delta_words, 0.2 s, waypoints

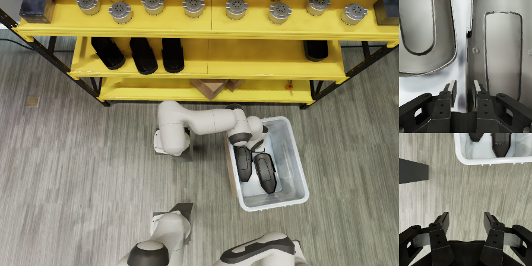R 325 958 -292, -1 100 0, 99 0 11, 50. L 419 1601 236, 1 96 -30, -100 0 -4, 24. Camera 1648, 0 97 23, 100 0 0

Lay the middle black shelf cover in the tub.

R right 0 tipaway 0 open 1 L left 5 up 74 away 1 tipaway 0 close 1
